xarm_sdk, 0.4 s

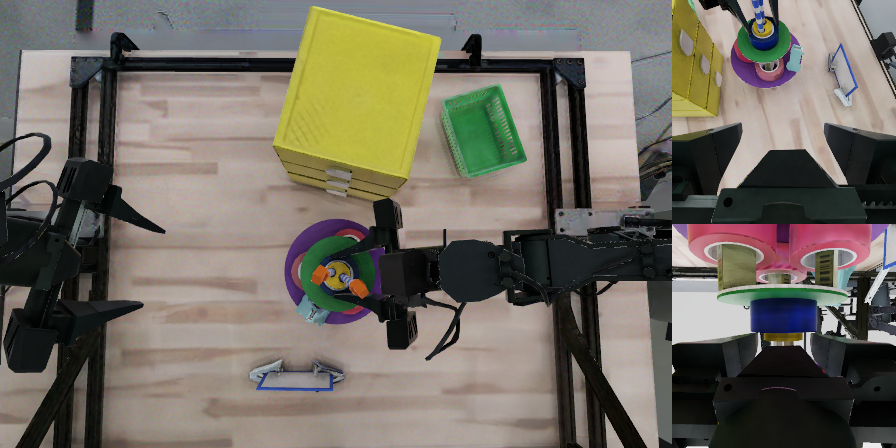R -29 -11 195, -9 93 -34, -100 -9 0, 49. L -13 205 301, -16 -59 -79, -97 26 1, 78. Camera 1 3 699, 8 -2 -100, 0 -100 2
right.set_servo_cartesian([-29.1, -11.4, 194.5, 179.5, 69.8, -85.2])
right.set_gripper_position(530)
left.set_servo_cartesian([-12.9, 205.2, 300.5, 179.6, -37.5, -104.7])
left.set_gripper_position(844)

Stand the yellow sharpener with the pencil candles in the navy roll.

right.set_servo_cartesian([-27.8, -22.1, 199.1, 179.5, 69.9, -85.2])
right.set_gripper_position(538)
left.set_servo_cartesian([-12.9, 205.2, 300.3, 179.5, -37.4, -104.7])
left.set_gripper_position(850)
